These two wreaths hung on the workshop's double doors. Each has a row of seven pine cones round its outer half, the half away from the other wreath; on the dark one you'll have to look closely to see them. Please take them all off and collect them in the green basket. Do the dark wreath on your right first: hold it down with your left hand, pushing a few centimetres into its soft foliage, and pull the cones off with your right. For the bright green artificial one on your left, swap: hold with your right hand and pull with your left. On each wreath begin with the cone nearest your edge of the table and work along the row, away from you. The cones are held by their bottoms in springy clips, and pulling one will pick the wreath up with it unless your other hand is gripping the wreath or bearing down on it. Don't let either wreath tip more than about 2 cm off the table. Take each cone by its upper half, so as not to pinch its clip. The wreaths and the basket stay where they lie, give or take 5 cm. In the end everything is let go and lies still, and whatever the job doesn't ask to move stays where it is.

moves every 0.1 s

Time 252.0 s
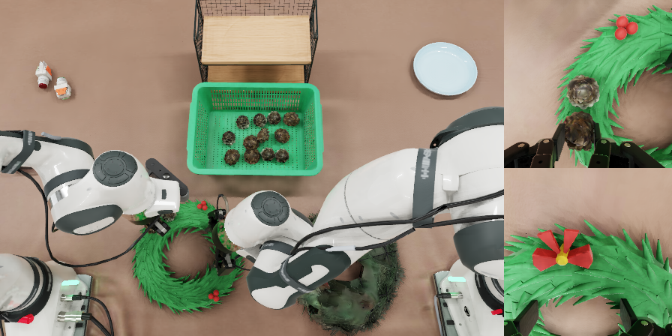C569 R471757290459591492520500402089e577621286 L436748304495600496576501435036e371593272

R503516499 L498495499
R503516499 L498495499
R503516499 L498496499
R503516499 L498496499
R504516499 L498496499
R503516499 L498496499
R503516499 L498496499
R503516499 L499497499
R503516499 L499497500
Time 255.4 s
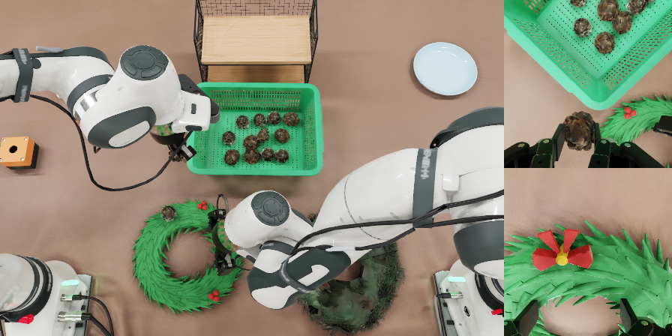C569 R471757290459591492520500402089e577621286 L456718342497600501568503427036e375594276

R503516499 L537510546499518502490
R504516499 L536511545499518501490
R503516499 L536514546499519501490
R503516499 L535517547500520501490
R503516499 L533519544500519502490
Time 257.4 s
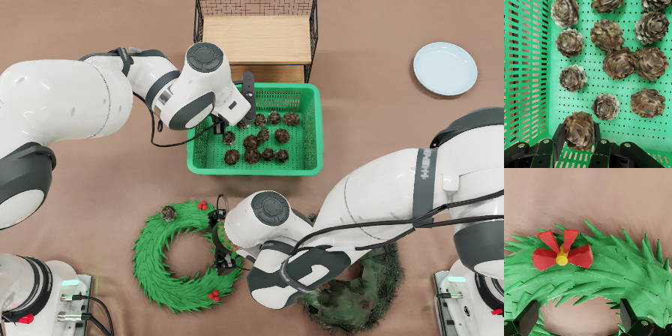C569 R471757290459591492520500402089e577621286 L477748376500599513505513401036e414612296

R503516499 L509530507500503499490
R503516499 L509528507
R503516499 L507526504499503500516
R503516499 L505524502499502500516
R503516499 L503523500498502501516
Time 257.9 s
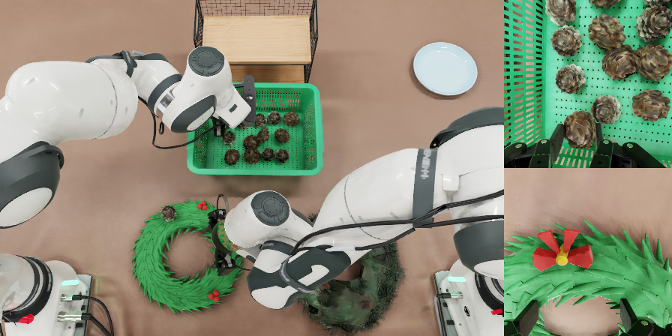C569 R471757290459591492520500402089e577621286 L476751376500599512505512401046e415613297

R504516499 L504521500498502501511
R503516499 L504520501
R504516499 L505520501
R503516499 L505520501
R503516499 L505520501
R503516499 L505520501
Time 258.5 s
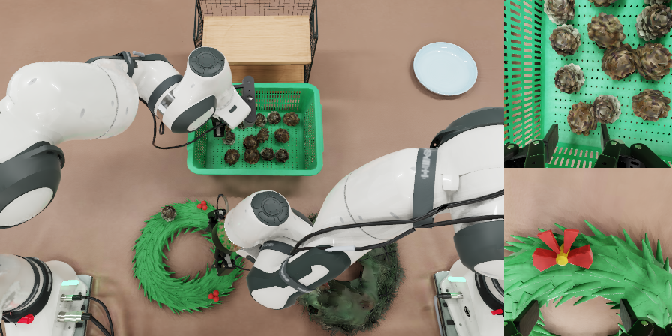C569 R471757290459591492520500402089e577621286 L476752376499599512504512401051e415614298

R503516499 L505519501
R503516499 L504518502
R504516499 L503515502
R503516499 L502511501
R503516499 L502508501
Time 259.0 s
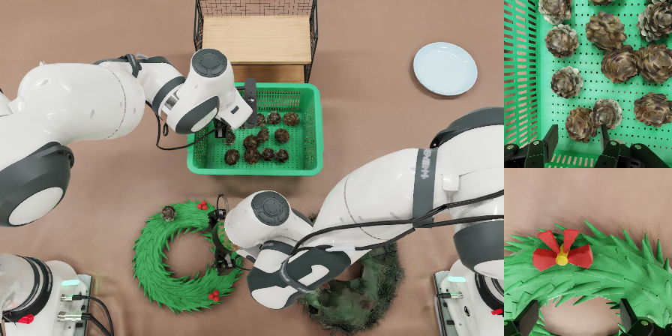C569 R471757290459591492520500402089e577621286 L477755376499599511503511401051e417615299

R503516499 L501507500
R503516499 L501508500
R503516499 L501508500
R503516499 L501508500
R503516499 L501508500
R503516499 L501508500
R503516499 L500507500
R503516499 L500507500
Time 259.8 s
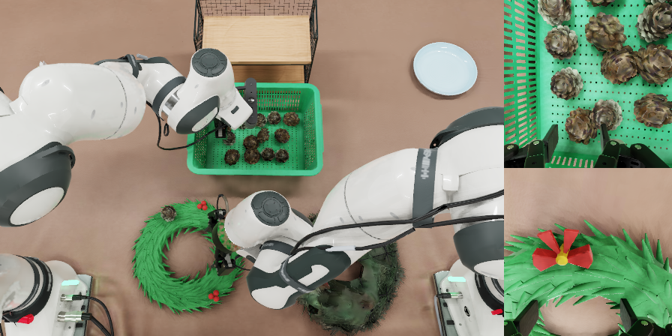C569 R471757290459591492520500402089e577621286 L477755376500599510503511401051e417615299

R503516499 L500506500
R503516499 L500506500
R503516499 L500506500
R504516499 L500506500
R504516499 L500506500
R503516499 L500506500
R503516499 L500506500
R503516499 L500506500
R504516499 L500506500
R503516499 L500491500
R503516499 L500477500500498500500
R504516499 L498456497499495500500
R503516499 L495436495498492500500
R504516499 L488422487497489499500
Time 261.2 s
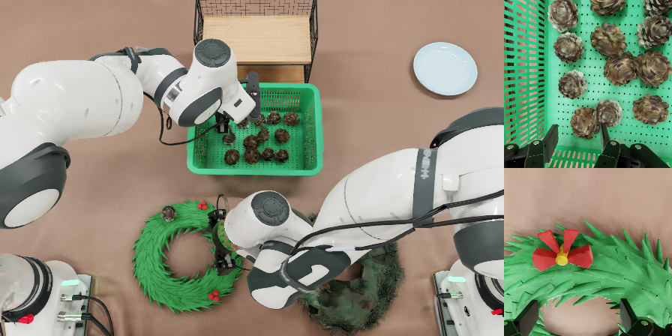C569 R471757290459591492520500402089e577621286 L479748377499600509506509401051e415613297

R503516499 L481415479496487499500
R503516499 L480436480497489499505
R503516499 L473452473498490499505
R503516499 L467467467499490500500
R504516499 L463474463499490501500
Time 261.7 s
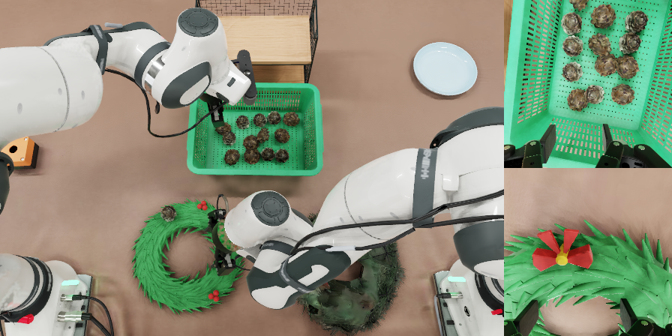C569 R471757290459591492520500402089e577621286 L475729370500600503518503402056e404604290

R503516499 L459481459499491501500
R503516499 L457486457499491501500
R503516499 L456491456499491501500
R504516499 L456495455500492500507
R503516499 L458497455501493500507
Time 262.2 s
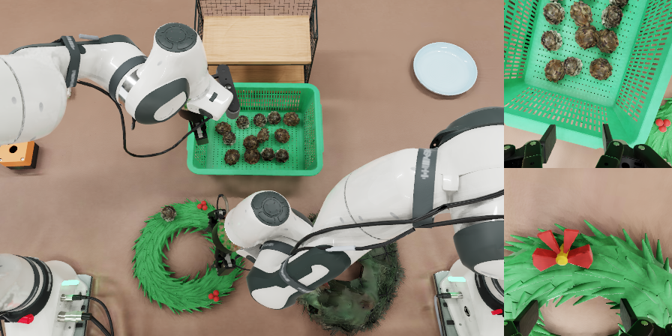C569 R471757290459591492520500402089e577621286 L464728357498600499527499404059e394599285

R504516499 L460499456501494499507
R504516499 L463500455502496498500
R503516499 L466500454503497498500
R503516499 L469500454504498498500
R503516499 L472500451504499498508
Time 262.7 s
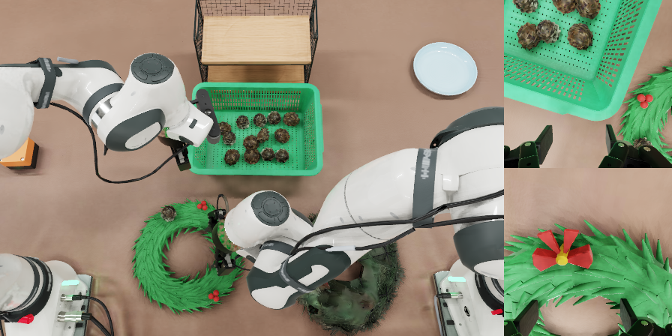C569 R471757290459591492520500402089e577621286 L454732342497600497531498405063e384595280

R503516499 L475500449503499497508
R503516499 L478500449503499497508
R503516499 L481501449504499497500
R504516499 L483502449504500497500
R504516499 L485503450504500497500
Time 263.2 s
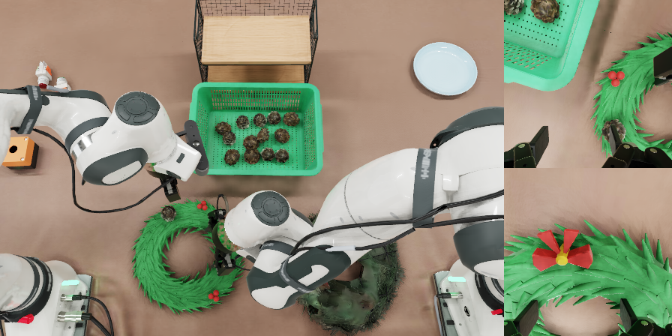C569 R471757290459591492520500402089e577621286 L448736325497600497531498405071e375594275

R504516499 L486510455504500497500
R503516499 L488515462504500497500
R503516499 L489517470504500497500
R503516499 L491516476503499498500
R503516499 L493515484503499498500
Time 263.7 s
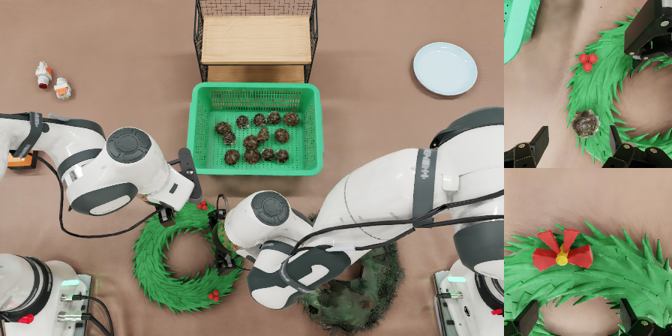C569 R471757290459591492520500402089e577621286 L445742313498600497531498405071e374594274

R504516499 L496514491503499498500
R503516499 L498514495503500499500
R504516499 L498514496503500499500
R503516499 L499513496
R503516499 L499512496
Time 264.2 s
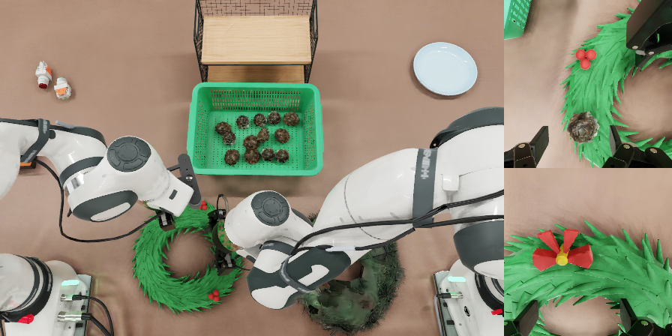C569 R471757290459591492520500402089e577621286 L445747313498600498531499405071e378594275

R503516499 L499510495
R504516499 L499509495
R503516499 L499506495
R503516499 L500503495
R503516499 L500501495
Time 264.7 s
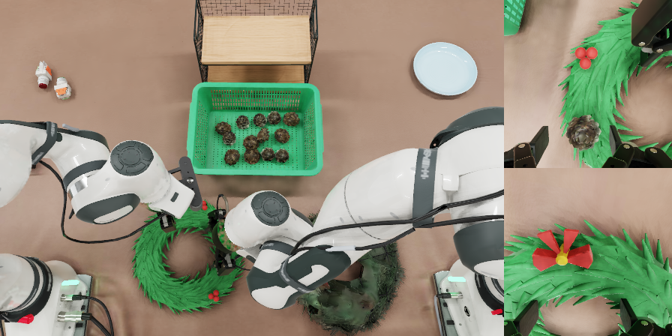C569 R471757290459591492520500402089e577621286 L444751313498600499531500405071e382594276

R504516499 L500499495
R504516499 L500499495
R503516499 L500499495
R503516499 L500499495
R503516499 L500499495
R503516499 L500499495
R504516499 L499499495
R503516499 L498498496
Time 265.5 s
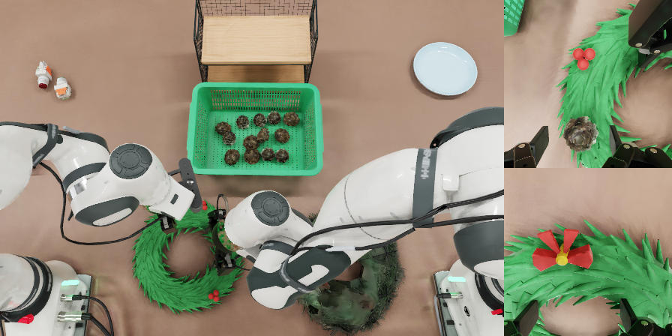C569 R471757290459591492520500402089e577621286 L445751312499600500531500405071e382594276

R503516499 L498498498
R503516499 L499497499
R503516499 L500496500
R504516499 L500496500
R504516499 L500496500
R503516499 L500496500
R504516499 L500496500
R503516499 L500496500
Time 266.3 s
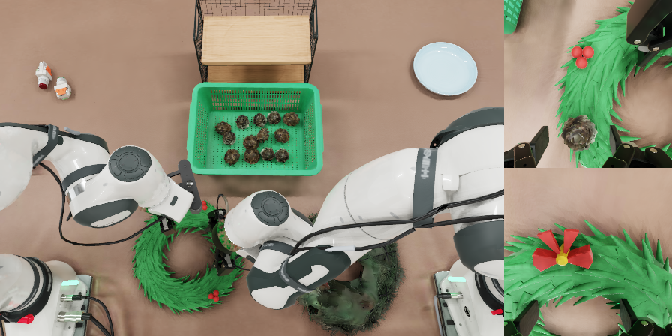C569 R471757290459591492520500402089e577621286 L445751312499600500531501405071e382594276

R503516499 L500496500
R504516499 L500494500500500499482
R503516499 L501493499500500500482
R503516499 L500494499500500500460
R503516499 L498496498499500501460
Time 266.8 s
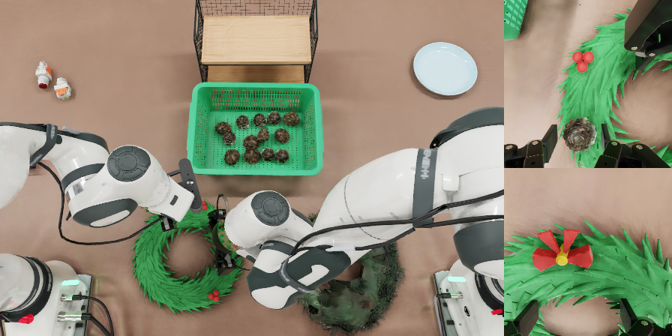C569 R471757290459591492520500402089e577621286 L446750312500600501531501405045e381594276

R503516499 L497498498499500501460
R504516499 L496499498499500501463
R503516499 L496499498499500501469
R503516499 L496499498499500501469
R503516499 L496499498499500501469
R503516499 L496499498
R503516499 L496499498
R504516499 L496499498
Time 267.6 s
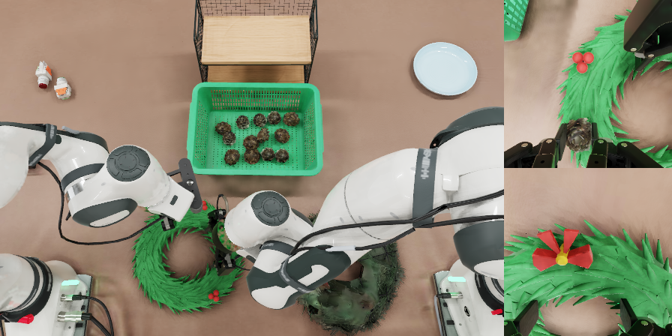C569 R471757290459591492520500402089e577621286 L446750312500600501531501405031e380594276

R504516499 L496499498
R504516499 L496496497
R504516499 L495494497
R504516499 L496491498
R504516499 L496490498
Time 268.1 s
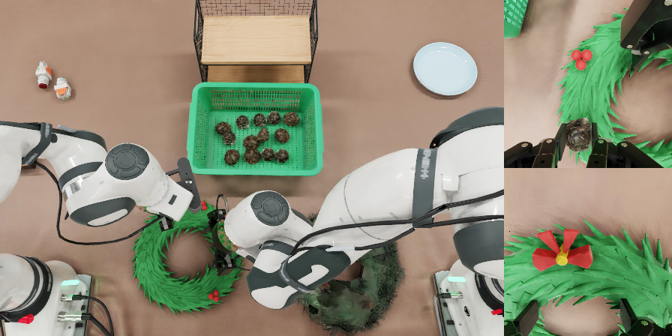C569 R471757290459591492520501402089e577621286 L445748311499600500531500405031e378594275

R504516499 L498493499
R504516499 L501495502
R504516499 L503497504
R504516499 L503499505
R504516499 L504500505
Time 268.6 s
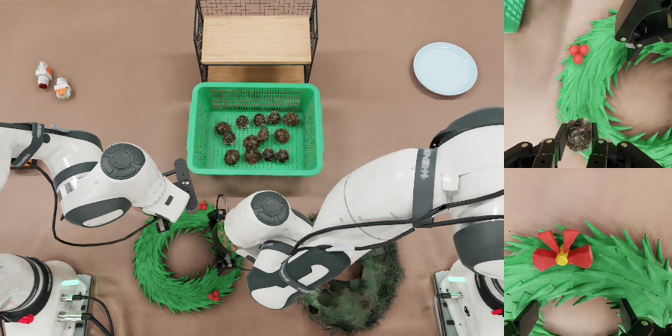C569 R471757290459591492520501402089e577621286 L444746310499600499531499405031e374594274

R504516499 L504500506
R504516499 L504500506
R504516499 L504500506
R504516499 L504500506
R504516499 L504500506
R504516499 L504500506
R504516499 L504500506
R504516499 L504500505
R504516499 L504501503
R504516499 L503502502
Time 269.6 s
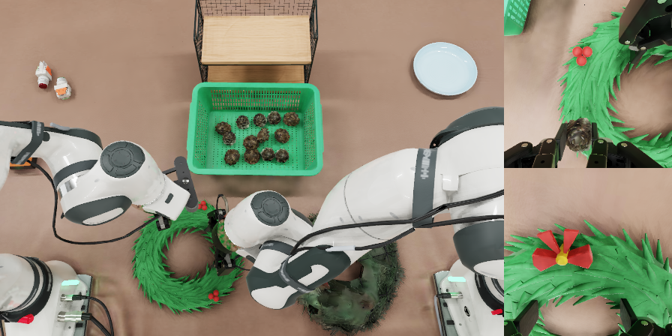C569 R471757290459591492520501402089e577621286 L444745311500600500531500405031e374594274

R504516499 L503502501
R504516499 L503502501
R504516499 L503502501
R504516499 L502502501
R504516499 L502502500
R504516499 L502502500
R504516499 L502502500
R504516499 L502502500
R504516499 L502502500
R504516499 L502502501
R504516499 L501503501
R504516499 L500503501
R504516499 L500503501
R504516499 L500503500
R503504499 L501488501
R502492499 L501473502
R503473499 L506454510
R505454500 L509438517
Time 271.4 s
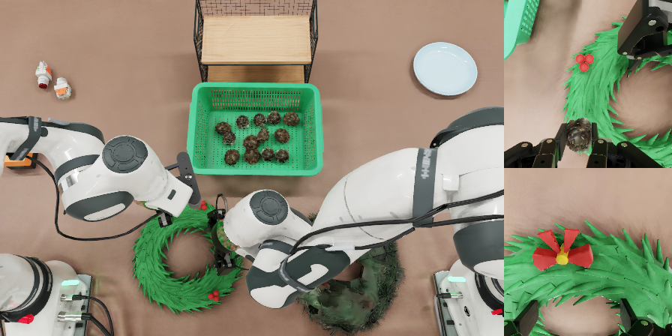C569 R471757290459591492520500402089e578620285 L446740313499600501531501405031e371593272

R509442500 L514440525
R515434499 L516450530
R521434498 L517464531
R531441498 L518479534
R539447499 L521489536497502502490
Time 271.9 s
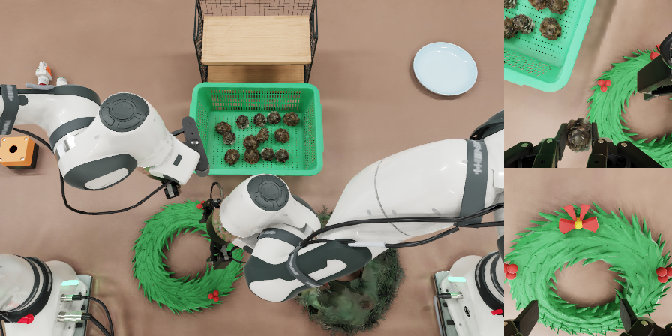C569 R471740291459591491521500402089e586612283 L453722325502600503533502406031e365594270

R543452500 L523496539497502503490
R548456502 L526502540496502503490
R551458503 L529505540496503503490
R552460502 L530507540495503503490
R549463500 L530511539495505503490
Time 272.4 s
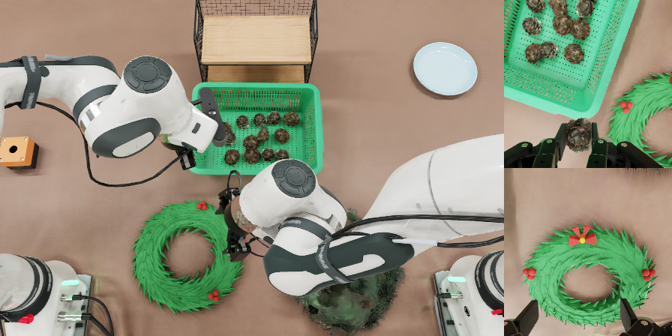C569 R482729294460591492520500402089e598604280 L462719340501600504531503405031e377594276

R546466499 L530515539496506503490
R542469498 L529518539496507502490
R533475496 L527527535496508502490
R526481495 L526534532496508501490
R519485494 L525540530497509501490
